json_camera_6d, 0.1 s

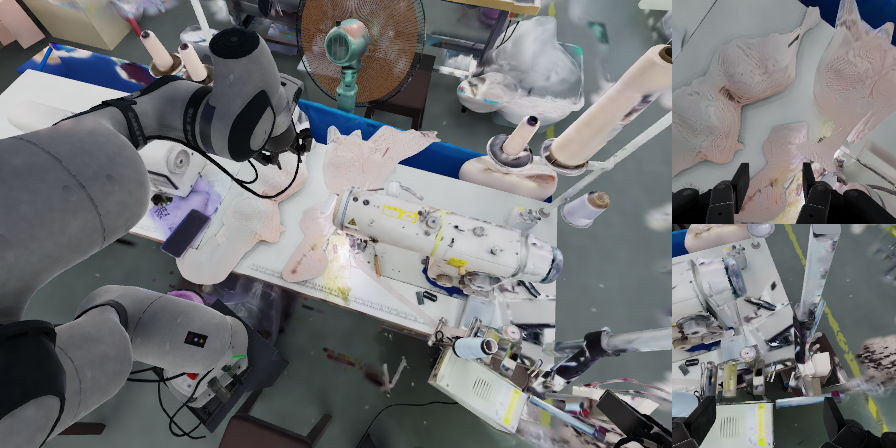R 430 275 448, 28 2 96, 80 55 -24, 89. L -114 -152 764, 7 27 96, 95 -30 1, 49. Camera 920, 0 -42 -91
{"right": {"position": [0.430, 0.275, 0.448], "rotation": [0.528, -0.838, -0.137, 0.802, 0.545, -0.244], "gripper": 0.089}, "left": {"position": [-0.114, -0.152, 0.764], "rotation": [-0.295, -0.914, 0.279, 0.953, -0.303, 0.014], "gripper": 0.049}}

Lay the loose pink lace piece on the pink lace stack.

{"right": {"position": [0.430, 0.275, 0.448], "rotation": [0.528, -0.838, -0.137, 0.802, 0.545, -0.244], "gripper": 0.089}, "left": {"position": [-0.107, -0.150, 0.794], "rotation": [-0.431, -0.853, 0.295, 0.901, -0.424, 0.092], "gripper": 0.050}}
